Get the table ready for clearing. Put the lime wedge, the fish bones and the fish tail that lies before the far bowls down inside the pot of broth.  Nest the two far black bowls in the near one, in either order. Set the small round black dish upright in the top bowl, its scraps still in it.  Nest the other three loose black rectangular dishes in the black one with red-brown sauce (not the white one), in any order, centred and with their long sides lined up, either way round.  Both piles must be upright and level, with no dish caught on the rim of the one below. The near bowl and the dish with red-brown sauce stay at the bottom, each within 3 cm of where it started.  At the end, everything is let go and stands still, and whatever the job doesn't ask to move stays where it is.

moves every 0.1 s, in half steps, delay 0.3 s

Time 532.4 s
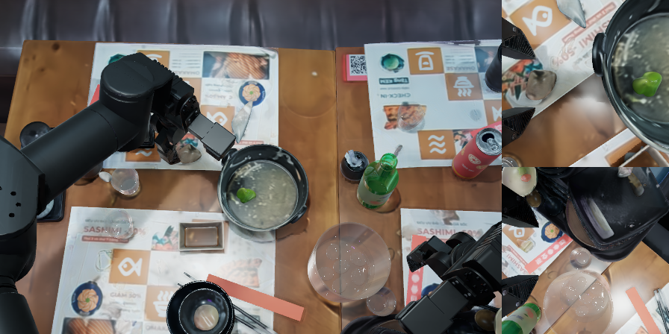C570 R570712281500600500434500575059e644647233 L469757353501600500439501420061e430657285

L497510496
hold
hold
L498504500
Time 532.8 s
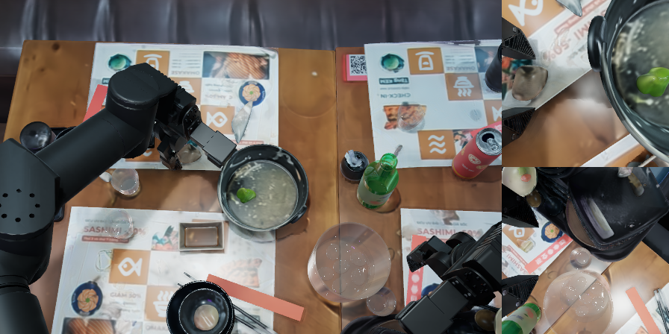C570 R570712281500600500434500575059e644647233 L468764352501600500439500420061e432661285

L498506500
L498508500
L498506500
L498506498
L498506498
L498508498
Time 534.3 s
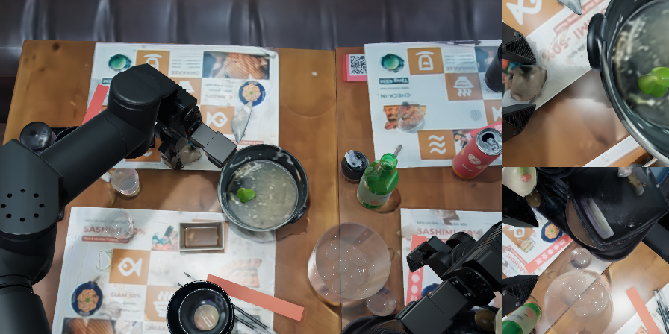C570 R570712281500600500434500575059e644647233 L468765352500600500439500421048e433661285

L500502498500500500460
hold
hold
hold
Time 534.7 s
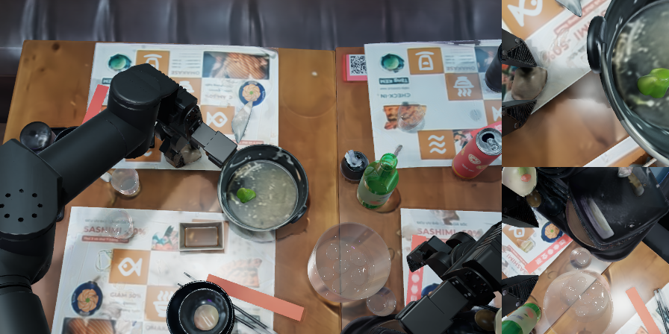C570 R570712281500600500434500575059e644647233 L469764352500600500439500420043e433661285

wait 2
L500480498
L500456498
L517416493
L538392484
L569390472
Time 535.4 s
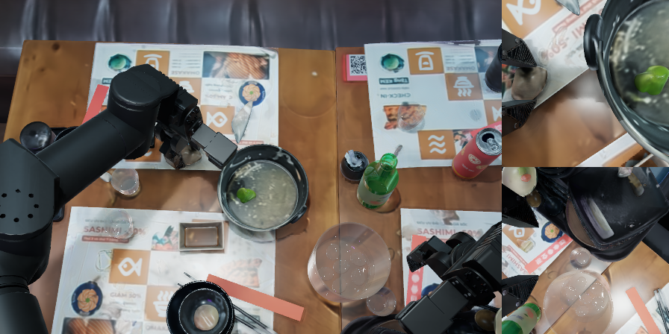C570 R570712281500600500434500575059e644647233 L469763351500600499439500421043e431659285

L581398462
L600426449
L609450444
L616492435
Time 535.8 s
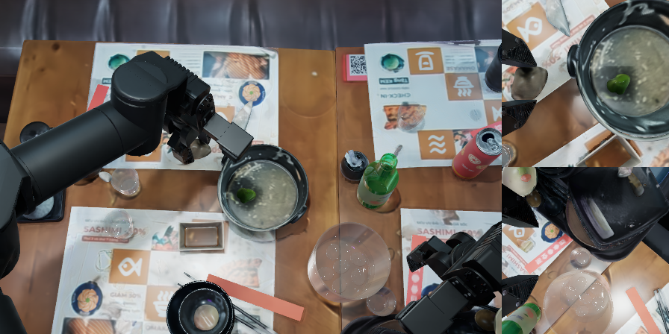C570 R570712281500600500434500575060e644647233 L477744346500600499440499420043e427650284

L616518435
L595564442
L578594452e566548513
L536604473e549550505
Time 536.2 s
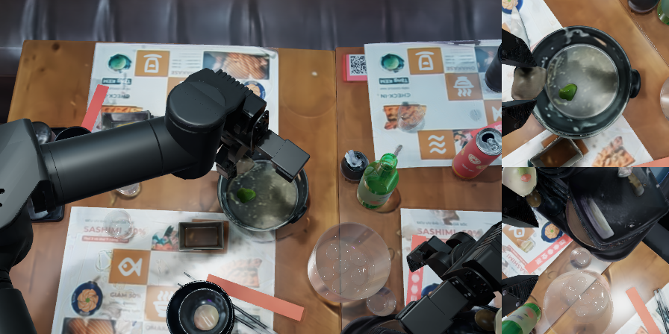C570 R570712281500600500434500575060e644647233 L499737335500600501440501420043e432648287

L510596488
L496568501
L497544496
L500520502500500500514
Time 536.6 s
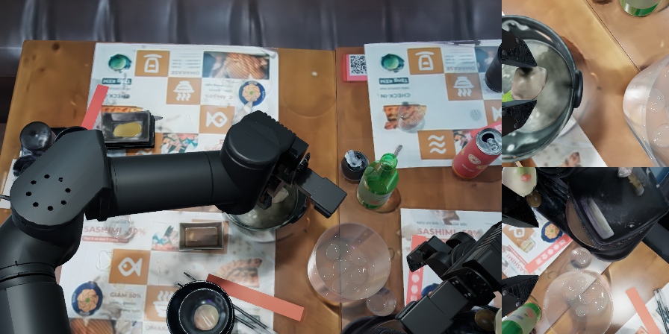C570 R570712281500600500434500575060e644647233 L512754328501600501439501421043e443656289

L500508502500500500510
L500500502500500500508
hold
hold
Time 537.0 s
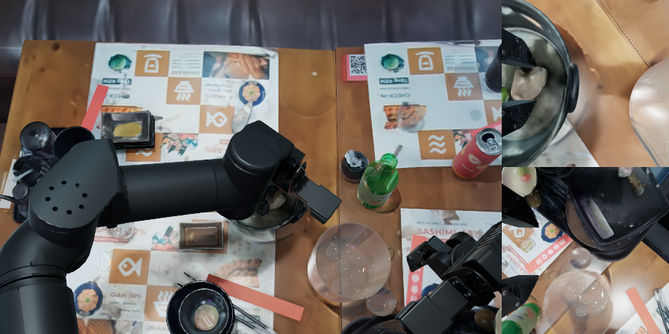C570 R570712281500600500434500575060e644647233 L511762327500600500439500420046e445661288

hold
L500476502
L500450502
L494420525510520503500
L484404545517538506500
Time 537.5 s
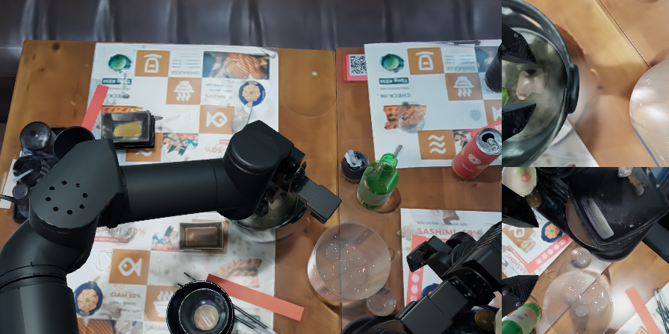C570 R570712281500600500434500575060e644647233 L511762327500600500439500421051e445660288

L472410571523554507500
L462424590527562508500
L452450602530562510500
L453468606530560510500
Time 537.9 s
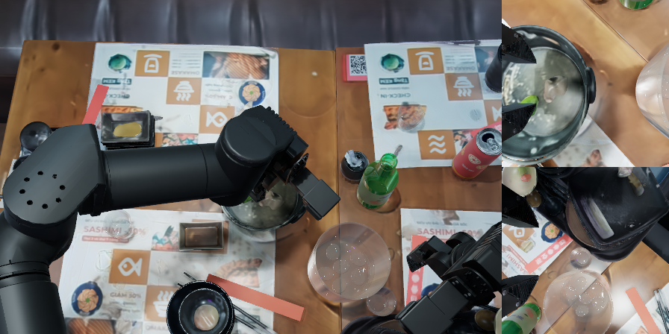C570 R570712281500600500434500575060e644647233 L510747333499600507424504435051e441651289

L453504596528560510500
L456528589528562510500
L462562574524558511500
L465578568523554509500
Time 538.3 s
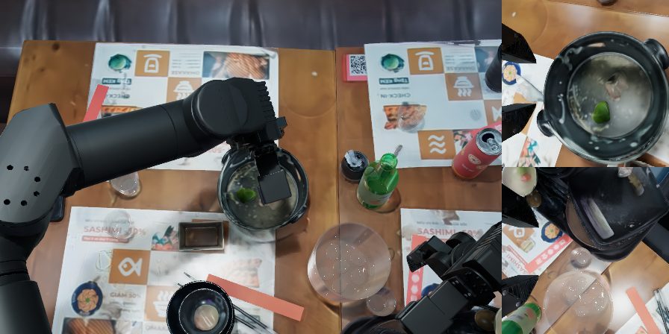C570 R570712281500600500434500575060e644647233 L503738353502596529403508478051e439642289

L474572542515540508500
L479556521509526507500
L494526511505512503500
L494512501
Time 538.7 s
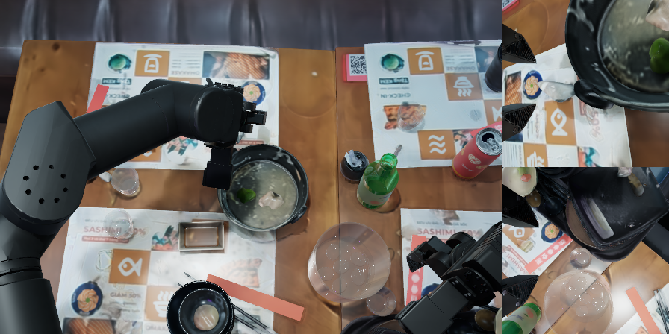C570 R570712281500600500434500575060e644647233 L497749368512589543402503522051e442644290

hold
hold
hold
L503518508
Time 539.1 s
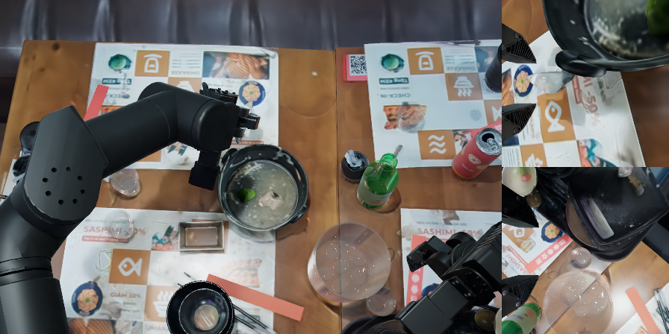C570 R570712281500600500434500575060e644647233 L495754370514588545404500530051e444648290

L506538515500496500500
L504546512
L503544510
L499524508
L498510502
hold
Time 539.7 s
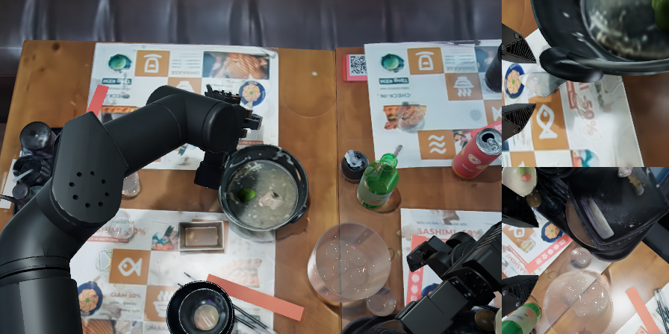C570 R570712281500600500434500575060e644647233 L496761373513588545404500528051e449652290

hold
L500504500
L500506500
L500506498
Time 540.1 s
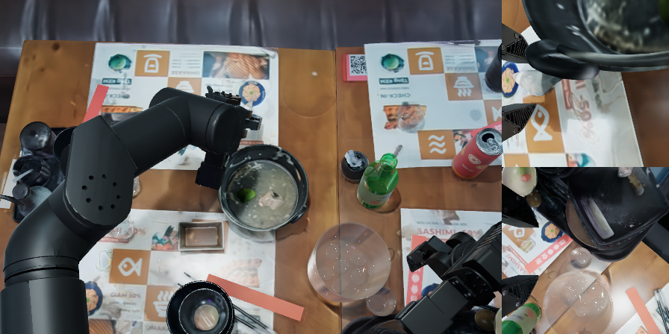C570 R570712281500600500434500575060e644647233 L496763373513588545404500528051e451655290

L500504500
L500504500
L500506500e493514497
L500506500e493518497
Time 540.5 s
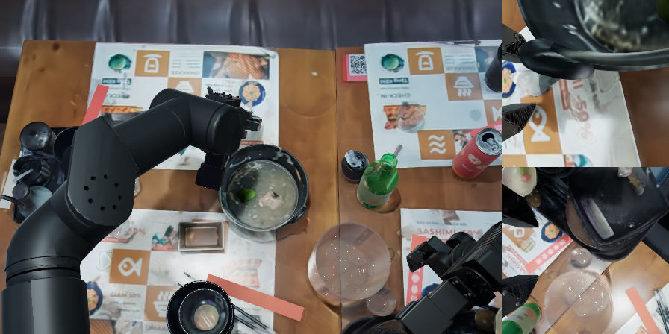C570 R570712281500600500434500575060e644647233 L496764373513588545404500528051e451655290

L500506500
L500500500
L500500500
hold
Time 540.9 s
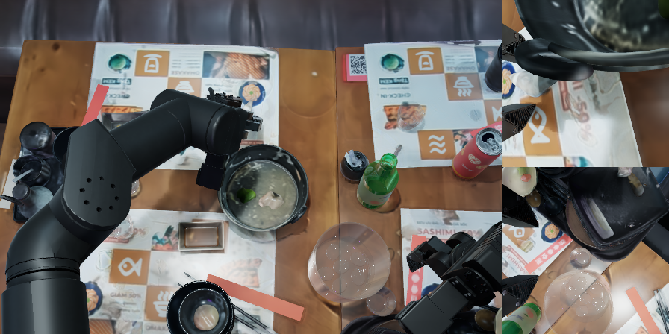C570 R570712281500600500434500575060e644647233 L496764374513588546404500528051e450657290

hold
L500500500500500500460
L502500500500500500460
L502502498500500500460
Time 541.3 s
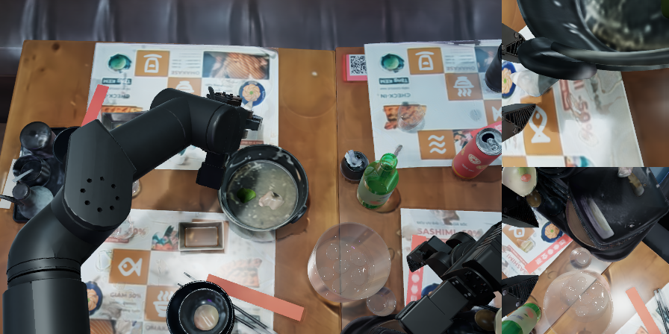C570 R570712281500600500434500575060e644647233 L496764374513588545404500528051e451657290

L503504495500500498470
L503504493500500498470
L501504494498500500470
L501504496
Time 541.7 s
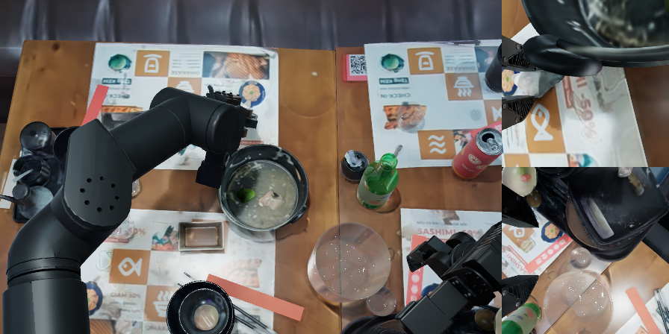C570 R570712281500600500434500575060e644647233 L496764374512588546404499528032e451657290

L499504496
L499504496
L499504496
L501480496
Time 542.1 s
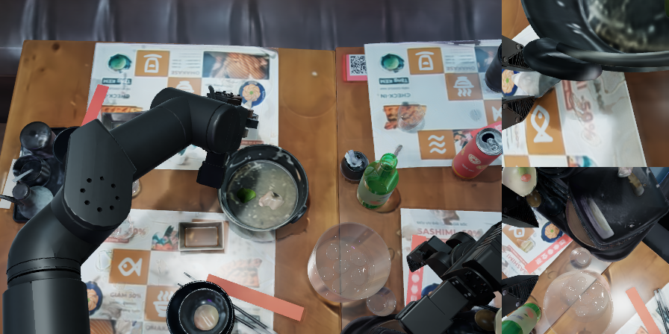C570 R570712281500600500434500575060e644647233 L496764374513588546404499528032e451657290

L501456496
L503412493
L506378487
L517368467
L524370454
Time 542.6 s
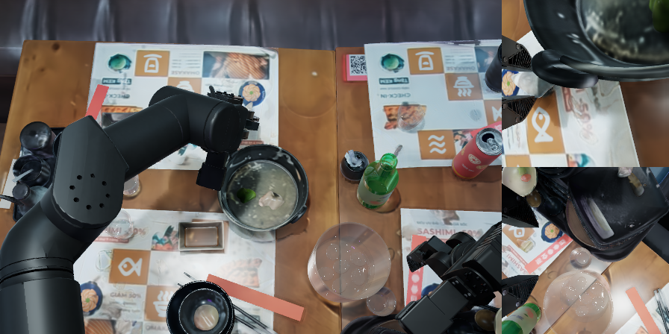C570 R570712281500600500434500575060e644647233 L496759371512589544404499528032e447653290

L534408424
L540440401
L544496383
L544526387
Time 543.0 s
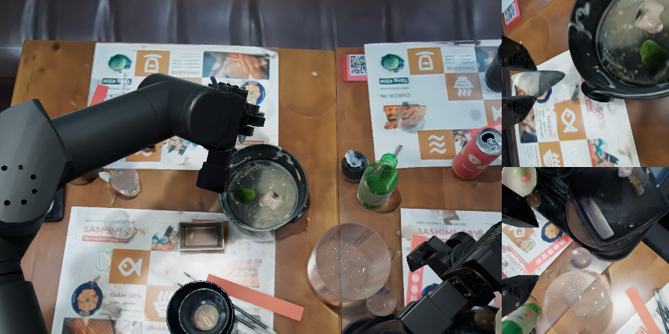C570 R570712281500600500434500575060e644647233 L499737362512589545404499527032e436640288

L539560391500502498490
L534576400
L516586441
L507588477
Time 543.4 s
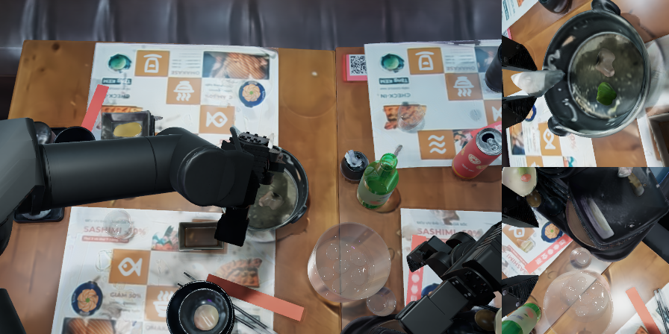C570 R570712281500600500434500575060e644647233 L508737340513588546404500527032e429641286

L498564502
L497542505
L499516508500500500514
L497504508500500500510
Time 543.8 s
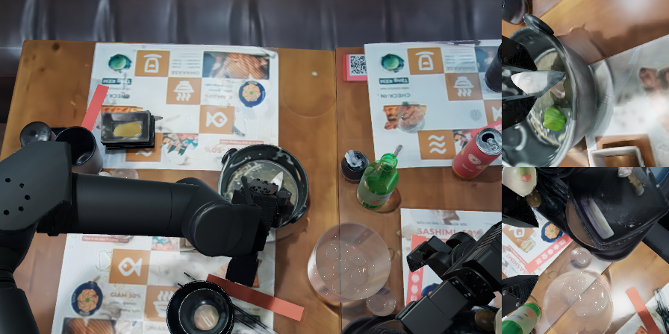C570 R570712281500600500434500575060e644647233 L511754328514588545404501528032e431651286

L497496510502500502508
L497496510
L499496510
L499496510
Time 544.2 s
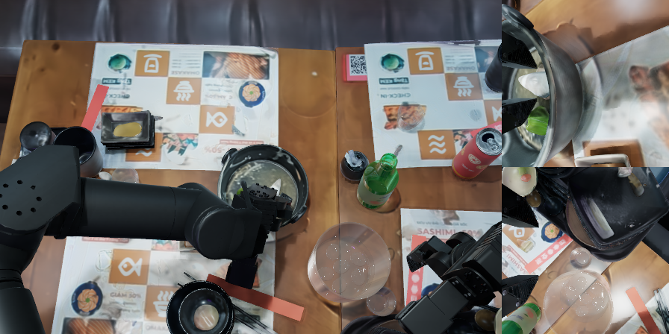C570 R570712281500600500434500575060e644647233 L511758328514589544404501529039e432654286

L499496508
L499496504
hold
hold
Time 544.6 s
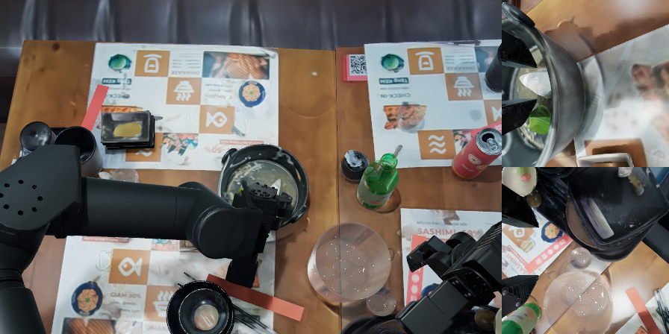C570 R570712281500600500434500575060e644647233 L511758329513589544404500528040e432654286

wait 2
L500478500
L500456500
L471442484494500501520
L440438464488500502520
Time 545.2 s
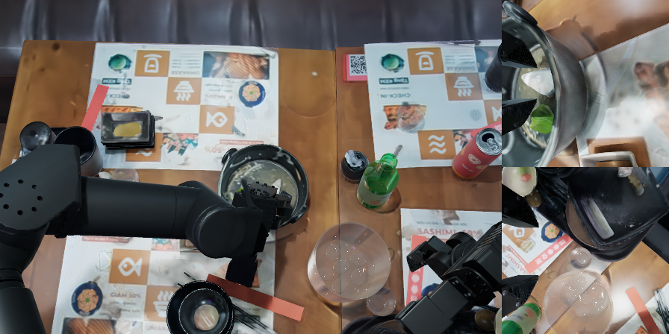C570 R570712281500600500434500575060e644647233 L511757329513588545404500528040e431652286

L414448450484498504515
L403458441480498505506
L396466434479500505500
L396464436479500505500
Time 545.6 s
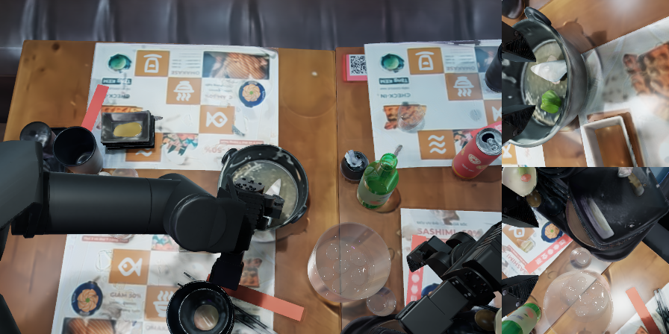C570 R570712281500600500434500575060e644647233 L503747324512591539404500529057e423645282

L396466436479498507500
L396466438481498507500
L396466436480498505500
L396466436479498505500
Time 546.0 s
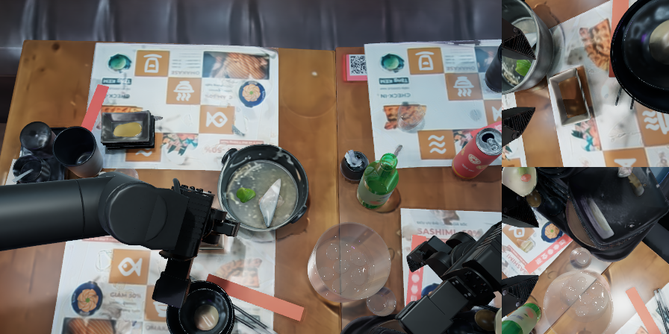C570 R570712281500600500434500575060e644647233 L482739310507597524404500529060e407638271

L403468441480498505500
L410470448482498505500
L434478463488498504500
L456484478492498503500
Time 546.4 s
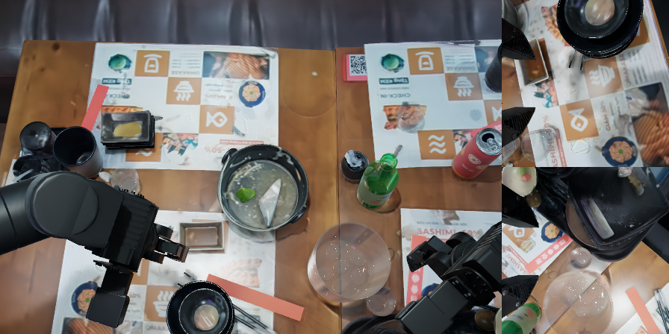C570 R570712281500600500434500575060e644647233 L460733295503600508404500529060e395634257

L480492487
L493498497
hold
hold
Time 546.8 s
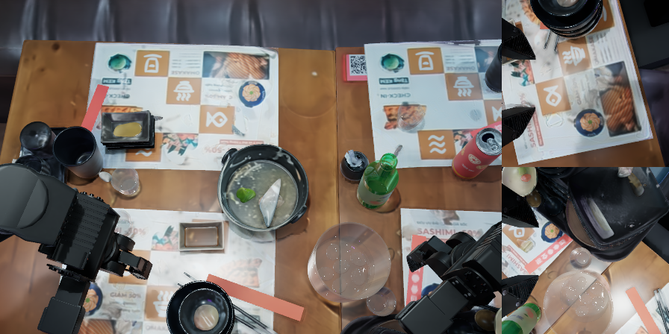C570 R570712281500600500434500575060e644647233 L448729288500600500404500529060e390634248

hold
hold
hold
hold
